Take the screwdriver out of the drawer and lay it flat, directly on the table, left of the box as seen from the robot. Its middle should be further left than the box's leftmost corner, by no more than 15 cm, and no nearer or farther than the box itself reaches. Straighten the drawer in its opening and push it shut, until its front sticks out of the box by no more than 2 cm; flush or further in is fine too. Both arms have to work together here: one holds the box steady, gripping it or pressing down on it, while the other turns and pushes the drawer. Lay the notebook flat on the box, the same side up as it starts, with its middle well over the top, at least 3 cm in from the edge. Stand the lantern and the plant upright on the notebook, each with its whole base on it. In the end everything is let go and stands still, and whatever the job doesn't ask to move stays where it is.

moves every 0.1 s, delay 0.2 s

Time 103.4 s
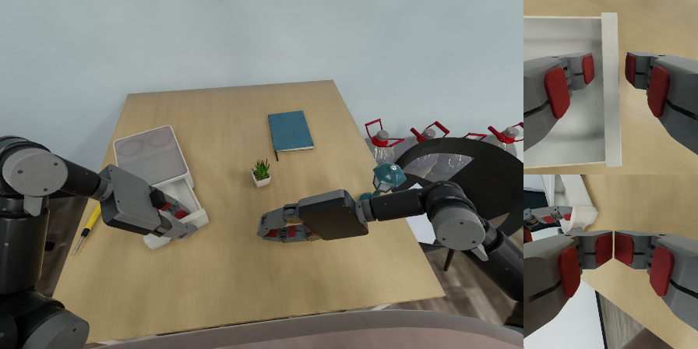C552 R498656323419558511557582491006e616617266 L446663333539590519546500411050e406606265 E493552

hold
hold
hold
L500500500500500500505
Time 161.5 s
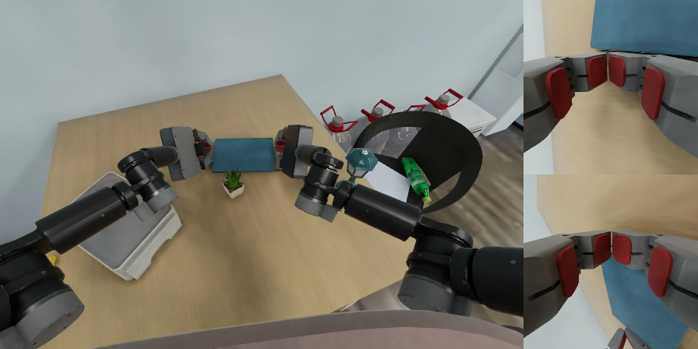C552 R515664411481564574485573433006e575601290 L452665409516566574516572432006e411592278 E493551

R498500500
hold
R498500500
L502499500
L502499500
R498500499
R498490499 L502489500
R498479499 L502479500
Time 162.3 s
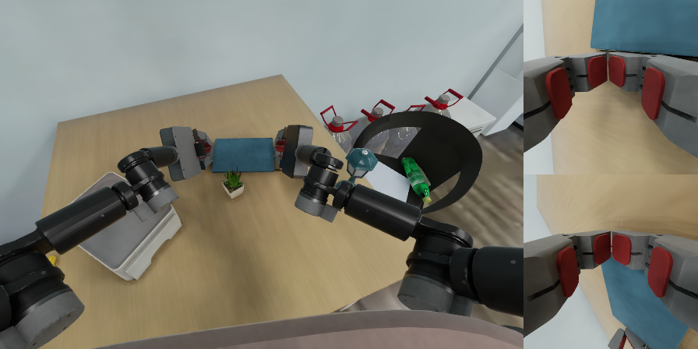C552 R515664411481564574485573433006e575601290 L452665409516566574516572432006e411592278 E493551

R498468500 L502468501
R498462501 L502461501
R497459501e502488512 L502458501
R498458500e503486513 L502459501
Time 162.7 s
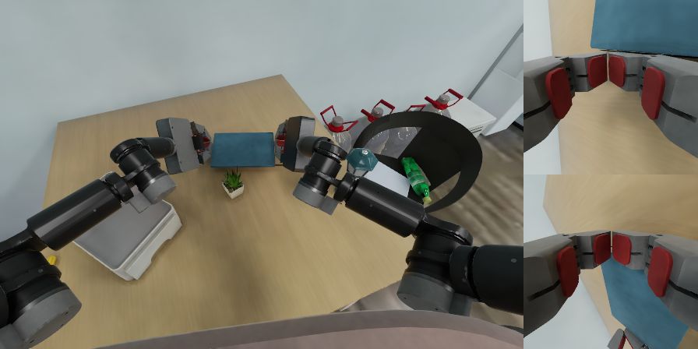C552 R515654410482565574485572433006e575599291 L452655408516566573516571432006e409591279 E493552

R499458501 L502459501
R498459501 L502458501e493482510
R495459500 L500459500e491482509
R493459499 L496459499
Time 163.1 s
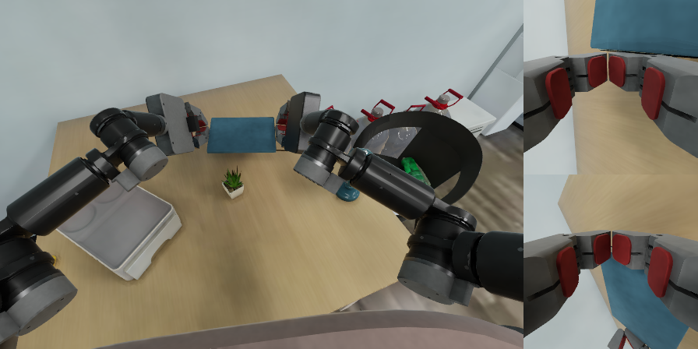C552 R516637410482565574485572433006e575593296 L452637409516566573516571432006e408586282 E493552

R480470493e493480509 L484471492
R467482489501498501500e491481506 L472482486501498500500
R469490490501497500500 L472492485
R474495491 L478497488500498499500
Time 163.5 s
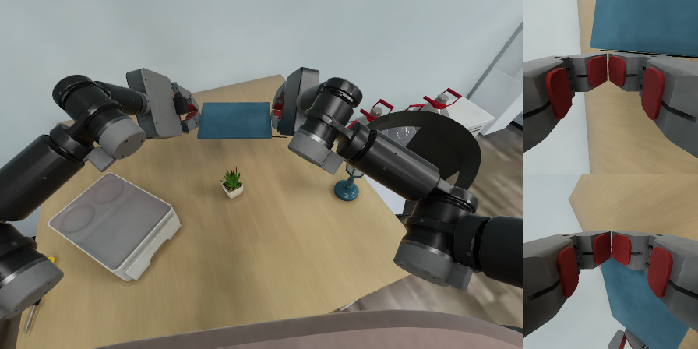C552 R510623408481565574485573433006e571585299 L447623406516565574516572433006e403582284 E493552

R485498495 L489499494
R495499499e502497502
R498499499e504499503
hold
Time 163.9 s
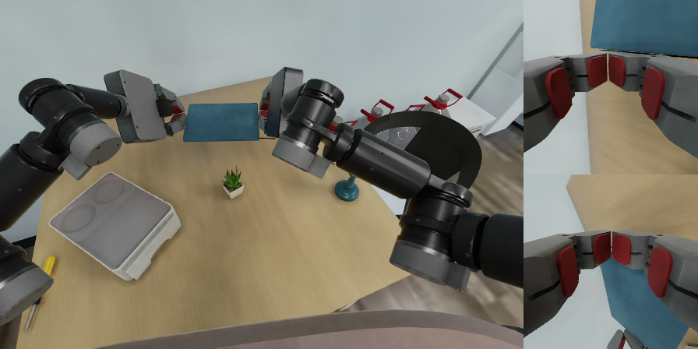C552 R502621406480564574487573433006e567582299 L438621402514565574518572433006e398585282 E493552

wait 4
B496503502
B493507505
B489510507
B487513508
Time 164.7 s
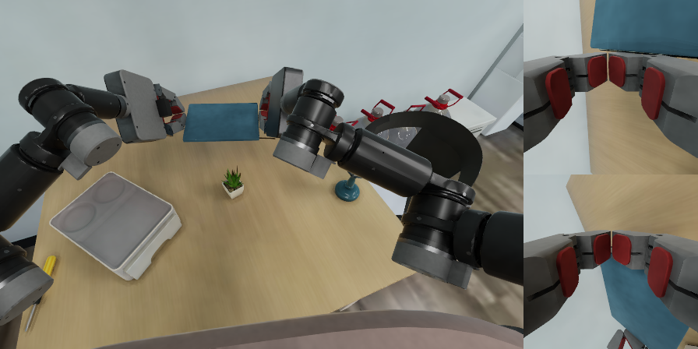C552 R502621405480564574487573433006e568581299 L439621402514565574517572433006e397585281 E493552

B487513508
B487513509
B487513509
B487513509
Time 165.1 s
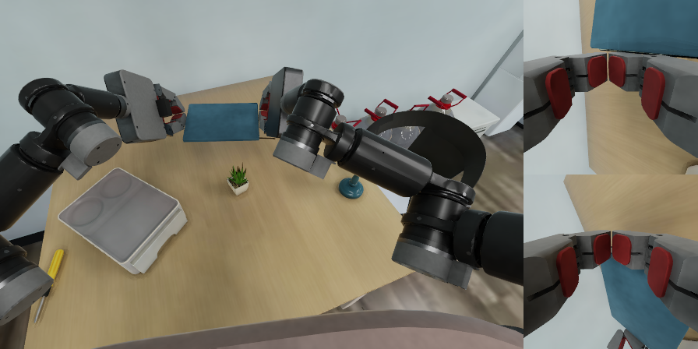C552 R499619405479564574487573433006e566580299 L436619401513565574518572433006e396583280 E493552

B487513509
B487513509
B486513509
B486513509
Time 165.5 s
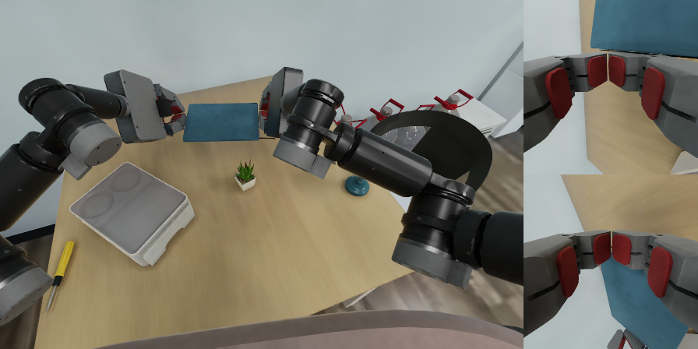C552 R500622405480564574487573433006e566583299 L437623401514565574518572433006e396587281 E493552

B486513509
B487513509
B487513509
B487513509
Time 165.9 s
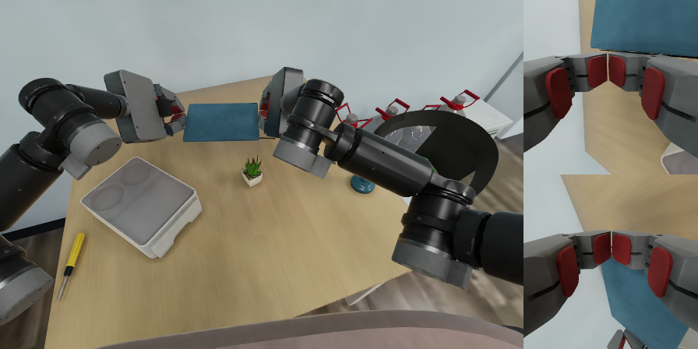C552 R500621400480564574487573433006e565582294 L436622397514565574517572433006e395586277 E493552

B487513509
B487513509
B487513509
B487513509
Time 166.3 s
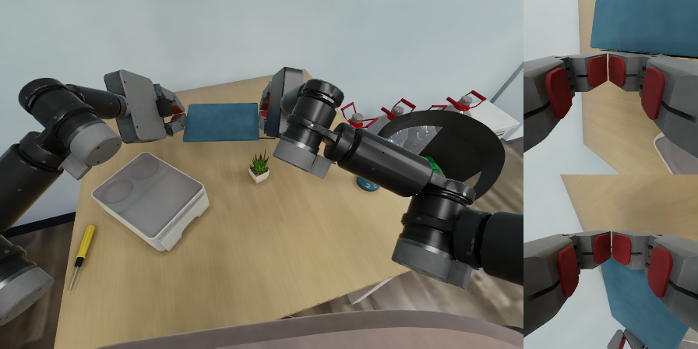C552 R500621405480564574487573433006e566582299 L436622401514565574518572433006e396586281 E493552

B487513509
B487513509
B487513509
B487513509
